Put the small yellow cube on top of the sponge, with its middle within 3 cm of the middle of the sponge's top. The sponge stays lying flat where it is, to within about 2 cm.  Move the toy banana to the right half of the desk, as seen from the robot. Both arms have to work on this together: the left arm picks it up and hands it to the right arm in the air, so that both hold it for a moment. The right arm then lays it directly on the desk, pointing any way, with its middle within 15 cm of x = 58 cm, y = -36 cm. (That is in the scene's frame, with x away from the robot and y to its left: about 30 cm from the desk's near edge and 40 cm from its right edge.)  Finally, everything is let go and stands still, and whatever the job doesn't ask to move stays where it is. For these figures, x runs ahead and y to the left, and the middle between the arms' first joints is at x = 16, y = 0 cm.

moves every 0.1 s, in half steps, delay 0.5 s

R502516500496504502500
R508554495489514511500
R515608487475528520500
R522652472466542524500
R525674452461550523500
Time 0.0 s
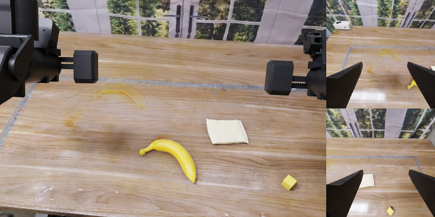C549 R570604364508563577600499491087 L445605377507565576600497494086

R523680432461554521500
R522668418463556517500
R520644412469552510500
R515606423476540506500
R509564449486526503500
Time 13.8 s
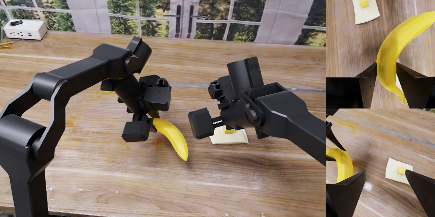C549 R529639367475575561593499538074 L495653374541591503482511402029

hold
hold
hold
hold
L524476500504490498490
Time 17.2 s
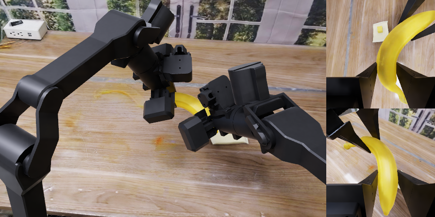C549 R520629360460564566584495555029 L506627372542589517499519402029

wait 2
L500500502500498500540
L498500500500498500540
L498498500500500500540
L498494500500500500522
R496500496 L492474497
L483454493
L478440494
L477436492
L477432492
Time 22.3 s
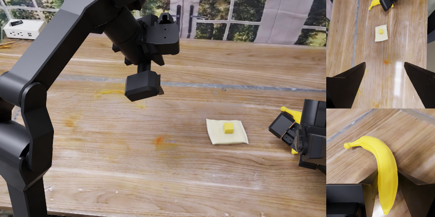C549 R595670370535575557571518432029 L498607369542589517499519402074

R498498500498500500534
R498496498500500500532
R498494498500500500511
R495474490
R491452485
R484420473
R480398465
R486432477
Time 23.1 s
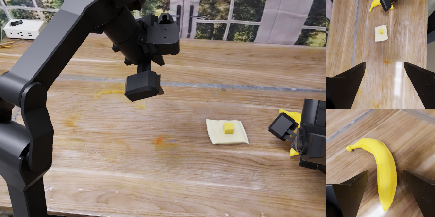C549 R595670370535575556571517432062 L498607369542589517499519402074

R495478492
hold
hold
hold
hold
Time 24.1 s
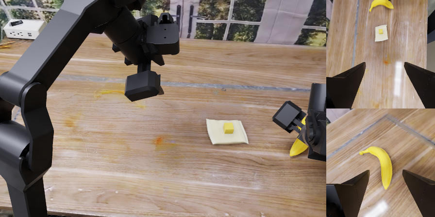C549 R591653364535575556572517432062 L498607369542589517499519402074

hold
hold
hold
hold
hold
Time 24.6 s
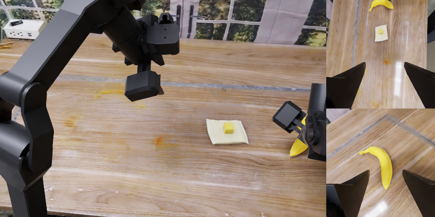C549 R591653364535575556572517432062 L498607369542589517499519402074

hold
hold
hold
hold
hold
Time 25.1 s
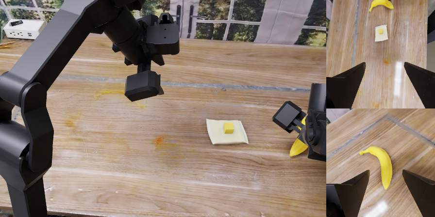C549 R591653364535575556572517432062 L498607369542589517499519402074

done
